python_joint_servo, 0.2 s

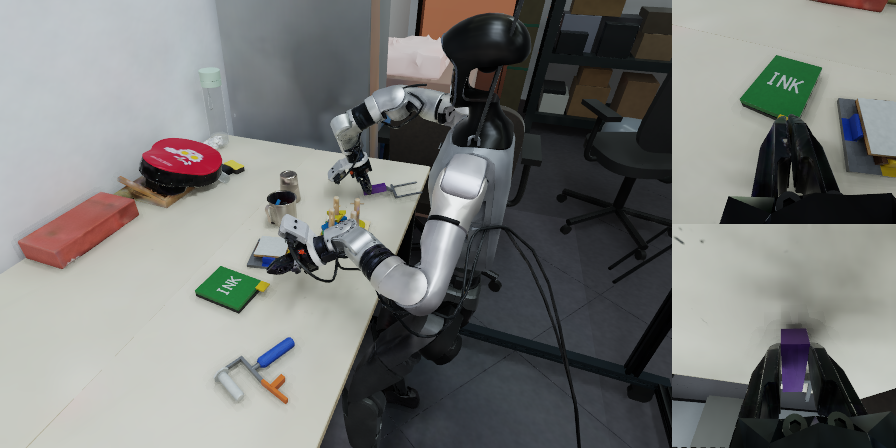R joints -91 -35 118 42 90 75 33, 261 -226 20, -31 -15 -94, 44 -90 0, 20. L joints -11 55 -24 -25 -74 17 61, 328 227 66, 84 29 -45, 32 -95 -1, 2. Camera -16 792 627, 28 -77 -57, -94 -35 0
right.servo_j([-1.588, -0.619, 2.062, 0.737, 1.564, 1.312, 0.570])
right.gripper.move(0.020)
left.servo_j([-0.188, 0.962, -0.421, -0.442, -1.283, 0.301, 1.068])
left.gripper.move(0.002)

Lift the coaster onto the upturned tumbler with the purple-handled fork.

right.servo_j([-1.698, -0.692, 2.059, 0.619, 1.579, 1.385, 0.567])
right.gripper.move(0.000)
